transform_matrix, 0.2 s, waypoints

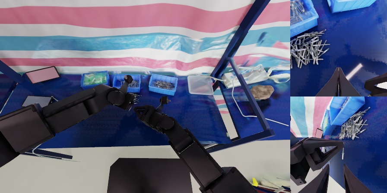R 446 63 101, 55 74 -38, -8 -41 -91, 25. L 494 95 77, 20 -47 -86, -52 -80 31, 0. Base. Camera 216 24 623, 50 1 -87, 1 -100 -1
right matrix: 0.830 -0.084 0.551 0.446 -0.533 -0.410 0.740 0.063 0.164 -0.908 -0.385 0.101; gripper: 0.025
left matrix: 0.832 -0.517 0.199 0.494 -0.383 -0.797 -0.468 0.095 0.401 0.313 -0.861 0.077; gripper: 0.000
base: 0.000 0.000 0.000

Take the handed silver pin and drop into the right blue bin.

right matrix: 0.852 -0.053 0.521 0.432 -0.496 -0.402 0.770 0.100 0.169 -0.914 -0.368 0.076; gripper: 0.026
left matrix: 0.838 -0.507 0.200 0.477 -0.348 -0.780 -0.519 0.116 0.419 0.366 -0.831 0.082
base: 0.000 0.000 0.001
